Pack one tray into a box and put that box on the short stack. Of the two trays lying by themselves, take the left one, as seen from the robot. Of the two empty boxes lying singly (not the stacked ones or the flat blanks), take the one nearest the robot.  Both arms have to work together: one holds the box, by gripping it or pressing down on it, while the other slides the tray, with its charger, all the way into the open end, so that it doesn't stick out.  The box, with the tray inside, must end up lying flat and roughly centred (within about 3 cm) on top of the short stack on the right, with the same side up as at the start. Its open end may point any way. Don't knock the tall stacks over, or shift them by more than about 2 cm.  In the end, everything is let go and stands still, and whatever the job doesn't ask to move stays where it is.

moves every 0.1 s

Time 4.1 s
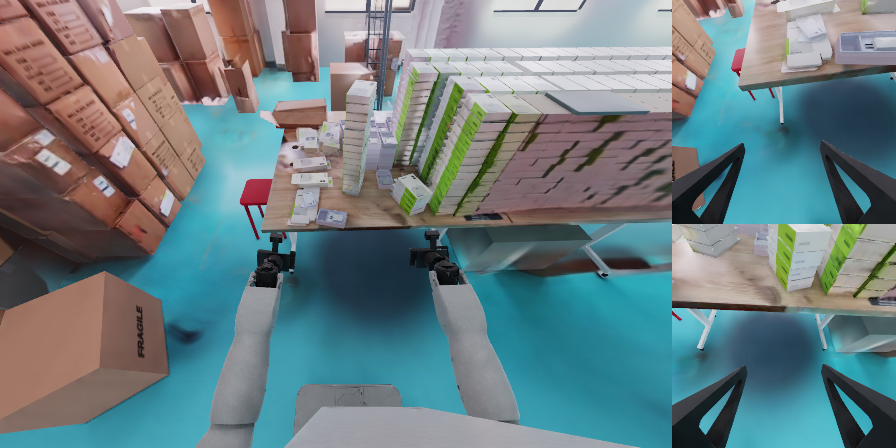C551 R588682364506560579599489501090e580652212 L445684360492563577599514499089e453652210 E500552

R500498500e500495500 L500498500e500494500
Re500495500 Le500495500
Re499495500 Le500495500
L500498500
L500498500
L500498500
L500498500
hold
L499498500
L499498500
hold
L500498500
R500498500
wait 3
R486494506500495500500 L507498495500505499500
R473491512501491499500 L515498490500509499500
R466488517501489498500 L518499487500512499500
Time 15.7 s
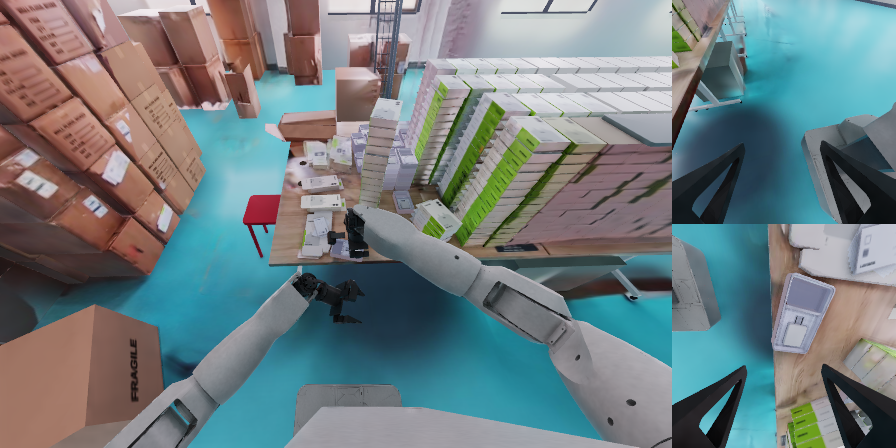C552 R520675361506599516494484599090e599620282 L523686306585550482479501402089e418642226 E500552

B518509500
B518509500
B518508500
B518508500
B518508500
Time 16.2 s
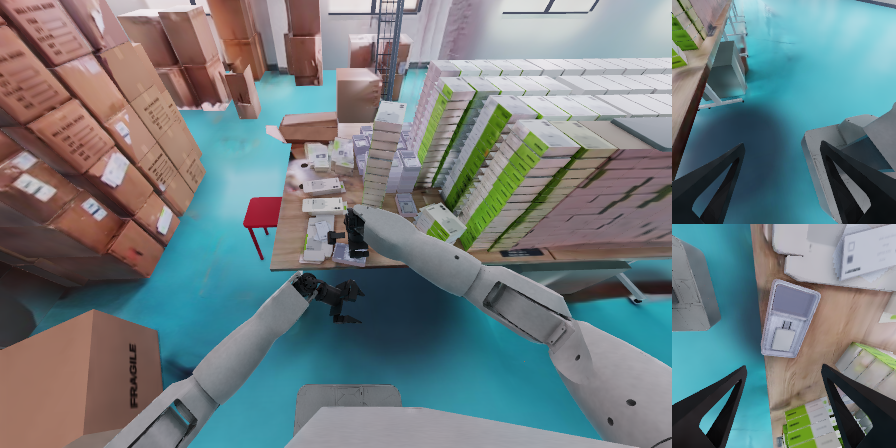C551 R518673359506599516495484599090e596618279 L520685304584550481477501403089e414640226 E500552

B519508500
B519508500
B519508500
B518509500
R500498500 B518509500
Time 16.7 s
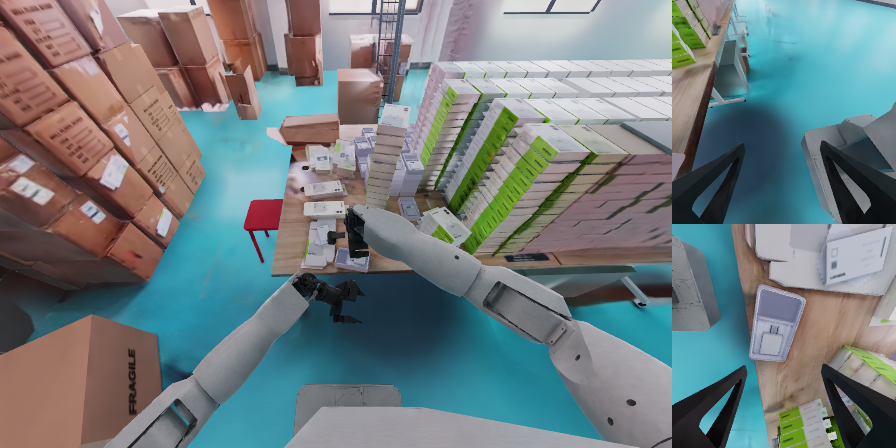C552 R521675359506599516494484599090e600620280 L523686304584550482479501402089e418642225 E500552

B518509500
B518508500
B518508500
B518508500
B518508500
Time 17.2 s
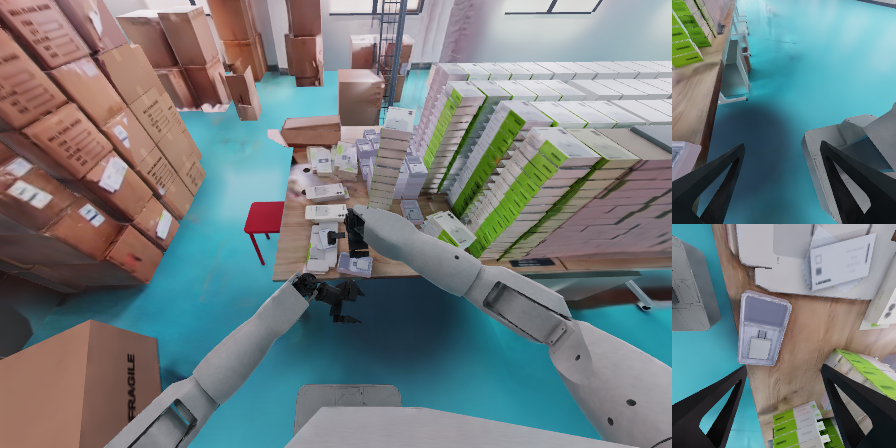C552 R519674359506599516494484599090e598619279 L521685304585550482479501402089e416641224 E500552

B518509500
B518509500
B518509500
B518508500
B518508500
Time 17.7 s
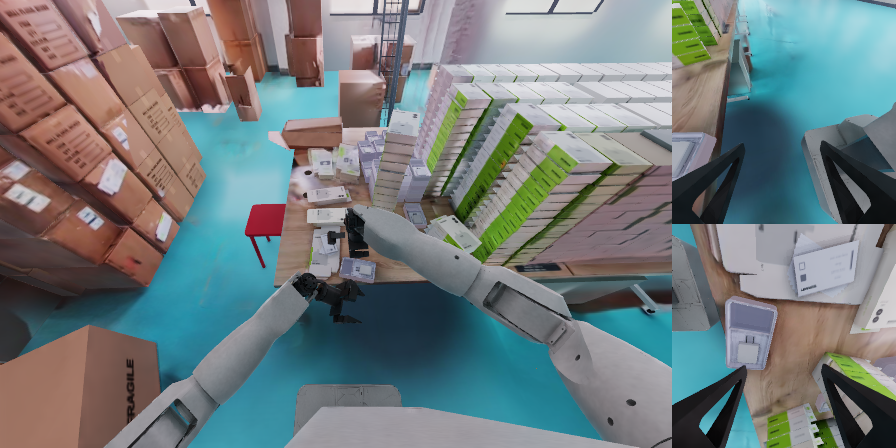C551 R513677362505599516493484599090e593622283 L516688307585550482479501402089e412644227 E500552

B518508500
B518508500
B518508500
B518508500
B518509500
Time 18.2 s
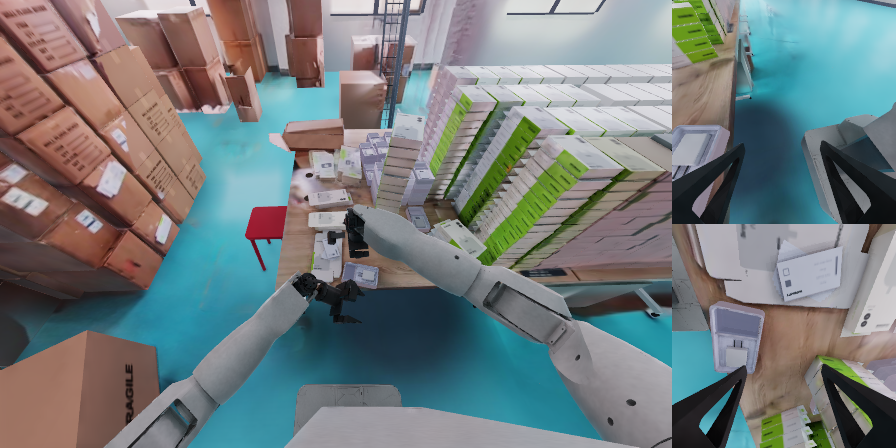C552 R516675363506599516494484599090e595621284 L519687307585550482479501402089e414643228 E500552

R499498500 B519509500
B519509500
B519508500
B518508500
R500498500 B518508500
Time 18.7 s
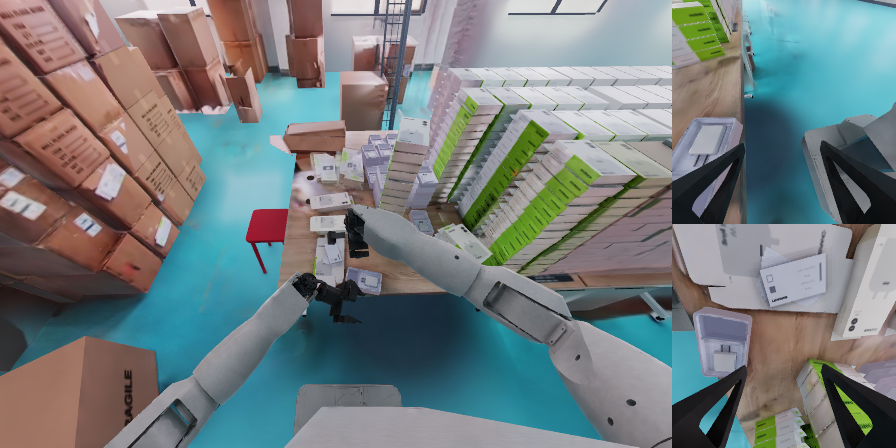C552 R515673364506599516494484599090e593618285 L517684309584550482478501402089e412640230 E500552

R500498500 B518508500
B518508500
B518509500
B518509500
B518509500
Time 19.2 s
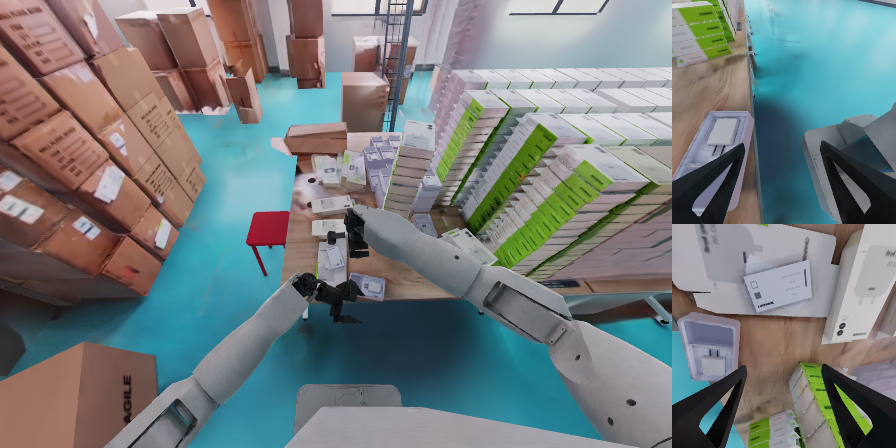C551 R521674358506599516494484599090e601619279 L524685303585550482479501402089e419641223 E500552

B518508500
B518508500
B518508500
B518508500
B518508500
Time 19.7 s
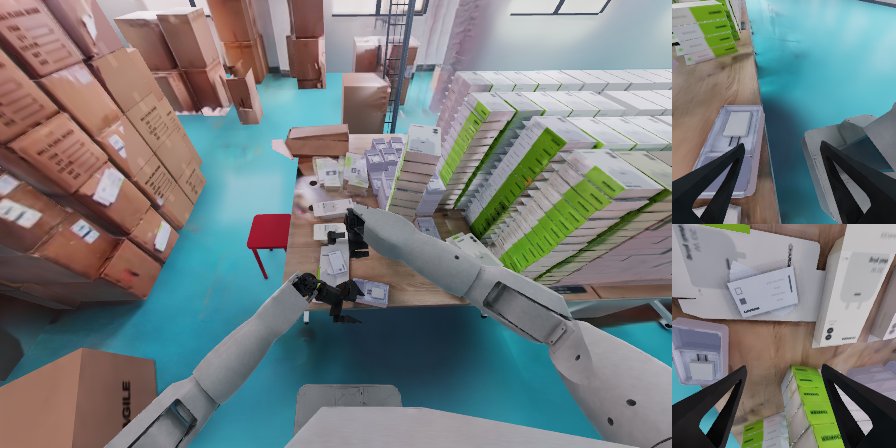C553 R527677358505599516494484599090e606622279 L530688303585550482479501402089e425644223 E500552

B518508500
B518509500
B518509500
B519509500
B519508500
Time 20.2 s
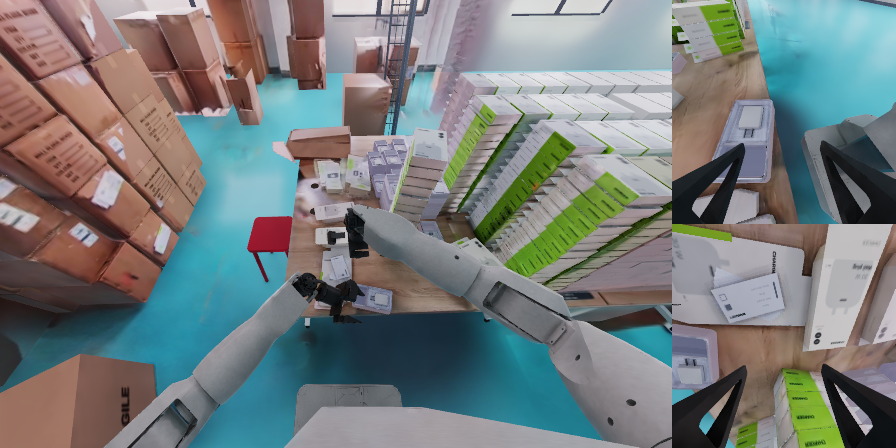C552 R521674361506599516495484599090e599619281 L523685306584550481478501402089e418641227 E500552

B519508500
B518508500
B518508500
B518509500
R500498500 B518509500
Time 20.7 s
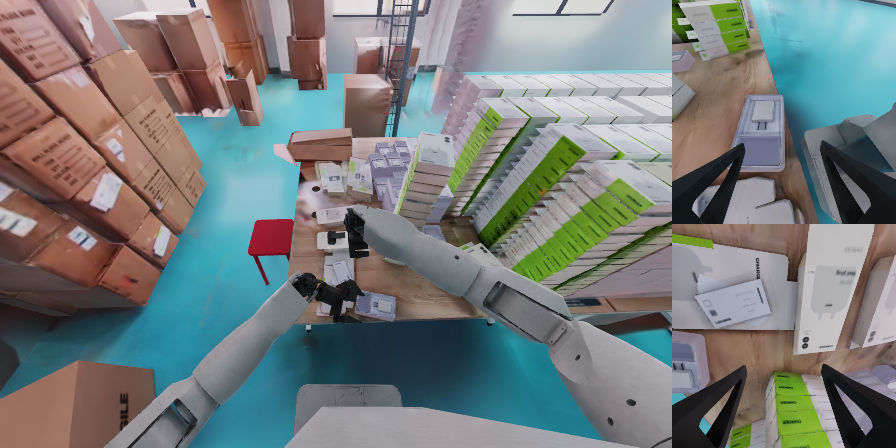C552 R518676360506599516494484599090e597621280 L521687305584550482479501402089e416643225 E500552

B518509500
B518508500
B518508500
B518508500
B518508500
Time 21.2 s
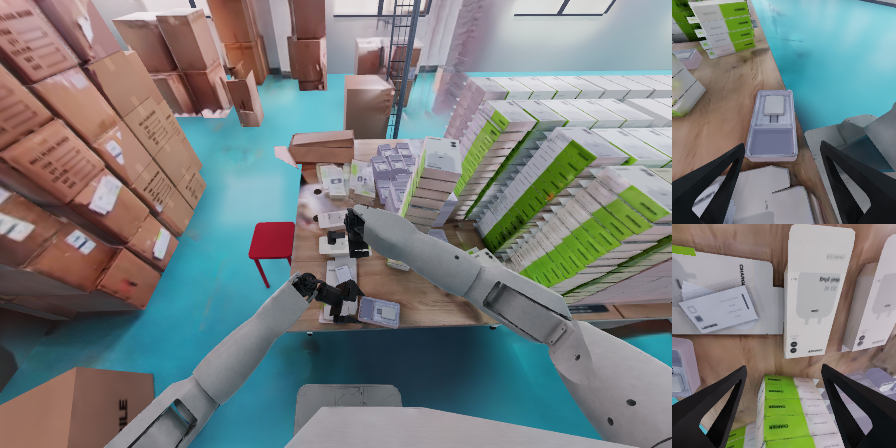C551 R522674360505599516493484598090e602619281 L526685305585550483480501402089e421641224 E500552

B518508500
B518509500
B518509500
B518509500
B519508500
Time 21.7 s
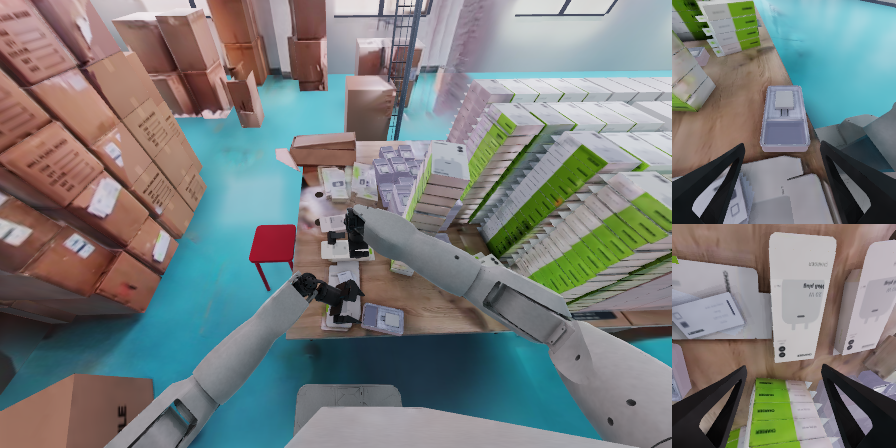C552 R520679363505599516494484599090e600624284 L523690308585550482479501402089e419646228 E500552

B519508500
B519508500
B514506500
B509505500
B504503500
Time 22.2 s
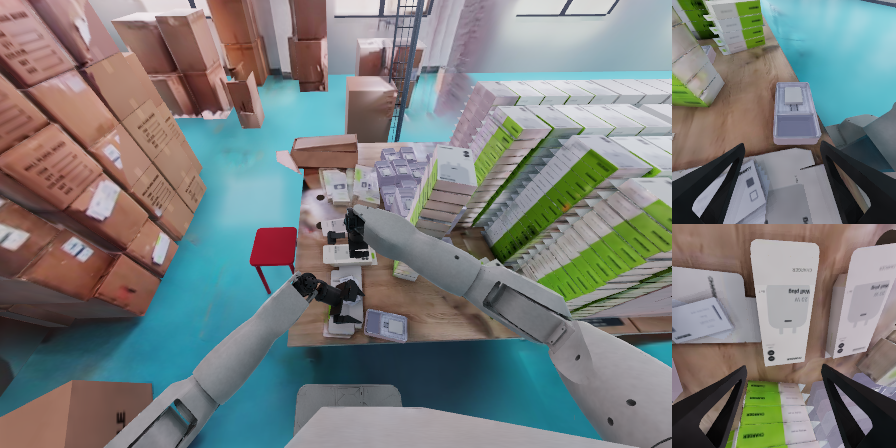C551 R521672361506599516494484599090e600617282 L524683306585550482479501402089e419639226 E500552

R500498500
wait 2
R498513500 L504505494
R497528500501500499500 L508513489
R497526497 L508511490
R495526494e485515486 L510513487
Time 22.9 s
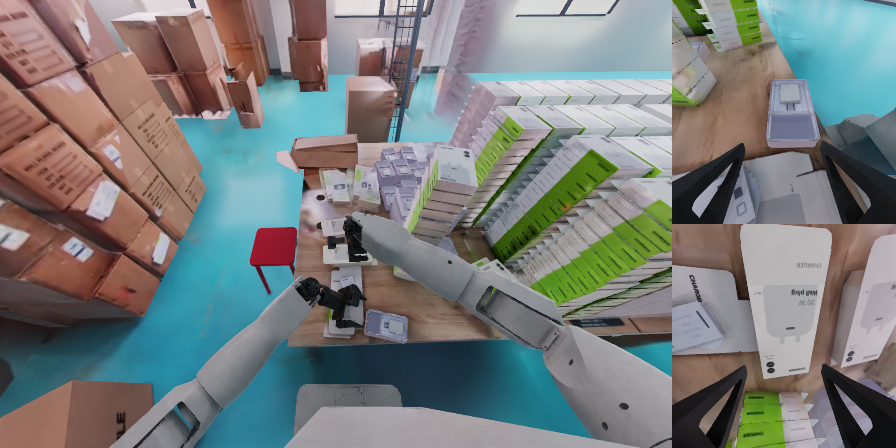C551 R521680361507598517494483598090e597620280 L526687303584550482478500402089e420640225 E500552

R495525500e481516486 L510514488499500499500
R494521504 L512515489
R496517501 L513514487
R497510505 L514510491
R498507508e485505495 L513507494
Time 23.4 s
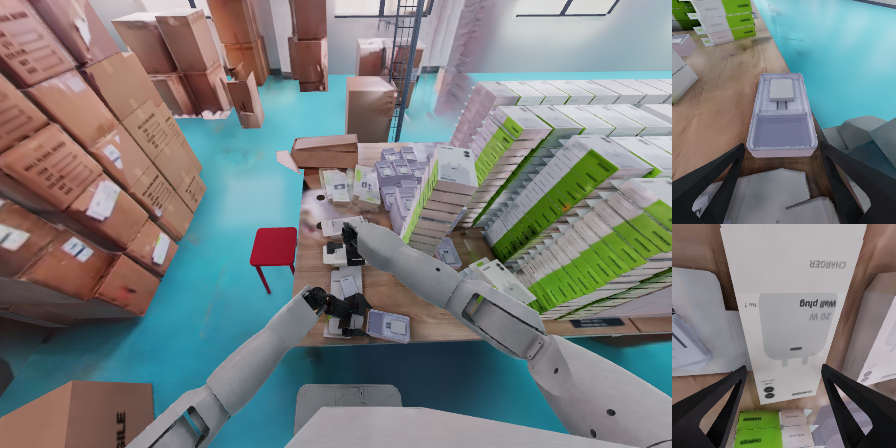C551 R520690363507598517493484598090e591625276 L532694298585550481478500402089e424642222 E500552

R498505508e485506494 L513505497
R496506504 L512504497
R496509497 L508504497
R497508498496499500500 L503503497
R499506500495499500500 L500503498
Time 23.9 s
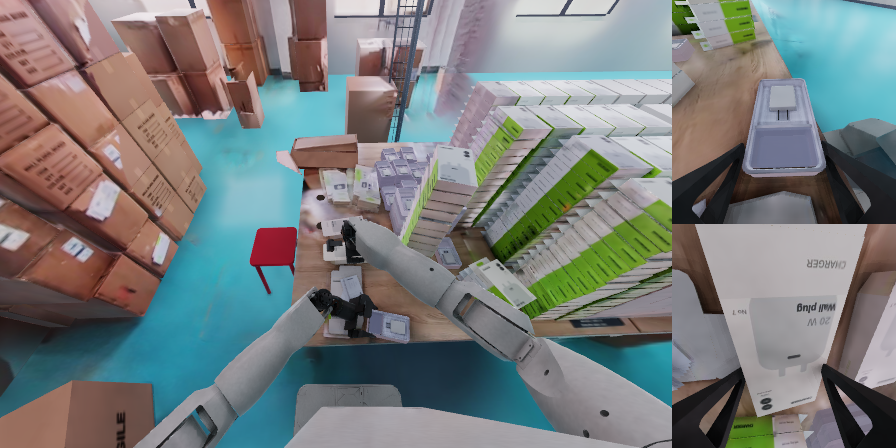C551 R519692366507598517493483598090e586626275 L536694298585549482478501402089e427643223 E500552

R499507498494500500500e486500500 L499502499
R499508496492500500500e484500501 L498503499
R498513493489500499500 L498503499
R499513492488500499500 L498503499
R500511487490500500492 L499503499499499501492
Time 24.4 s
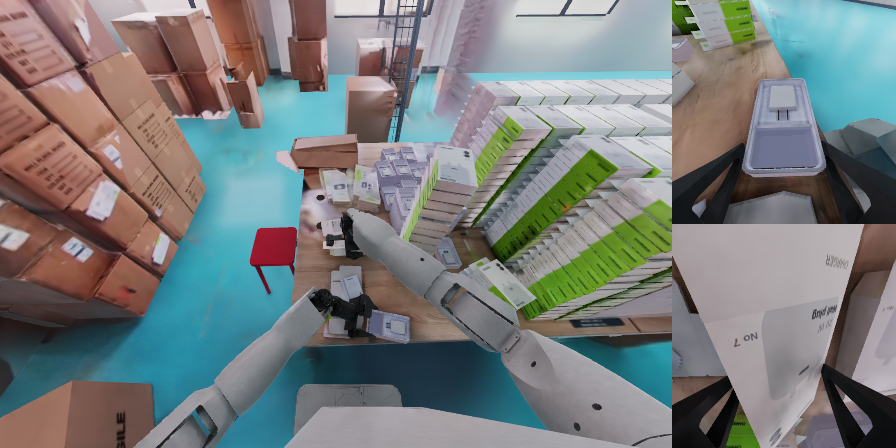C551 R519693369507600506493494600087e579624279 L536694298586549482479501402087e427643223 E500552

R498510485493500500492 L498502499499499501492
R500507491497500499485 L498502498499500501485
R501506492498500499485 L498502498499500501485
R502507491497500499485 L499502498499500501485
R502508490497500500485 L499502498499500501492
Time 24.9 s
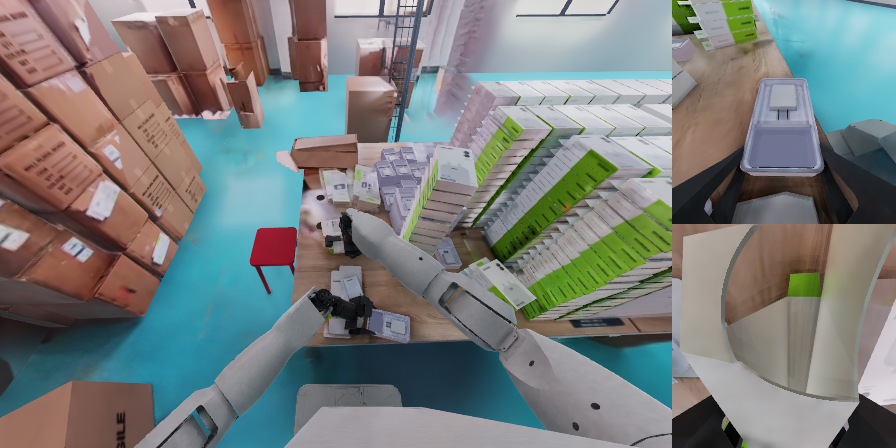C551 R518693369507600505493496600061e578624280 L536694298586549482479501402076e427643223 E500552

R502508490497500500485 L498502498499500501492
R502508490497500499485 L498502498499500501492
R503509490497500499485 L498502498
R503509489497500499485 L499501498
R502508489497500499485 L499501498
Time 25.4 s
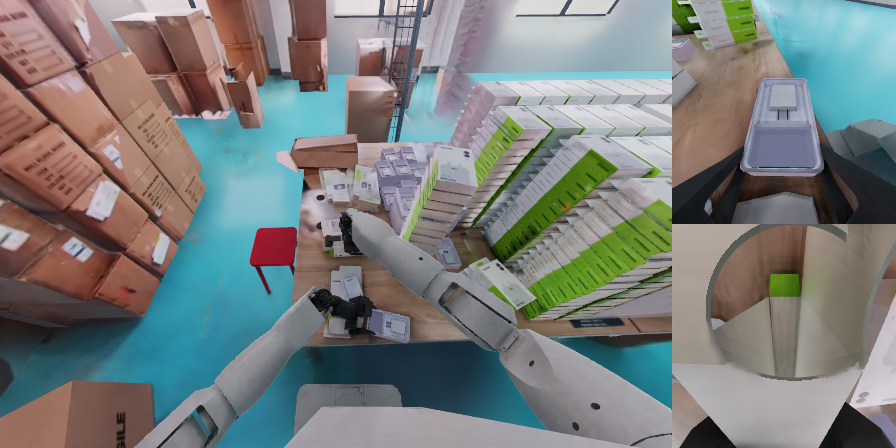C551 R518693369507600505493495600033e578624280 L536695298586549482479501402076e427643223 E500552

R502508490497500500485 L499501498
R502508490497500500485 L499501498
R502508490497500499492
R502508489497500499492 L500500498
R502508489497500499492
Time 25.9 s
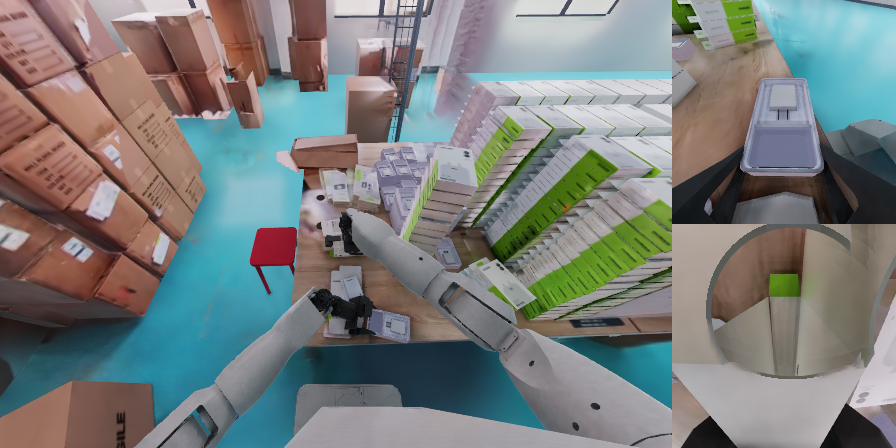C551 R518693369506600505493495600033e578624280 L536694298586549482479501402076e428643223 E500552

R502508489497500499490
R502508490497500499490
R502508490497500500490
R502508490497500500490
R502508489497500499490
R502508489497500499490
R502508490497500499490
R502508490497500500490
R502508490497500500490
R502508490497500499490
R502508490497500499490
R502508489497500499490
R501502494497500499490
R500495498497500499490
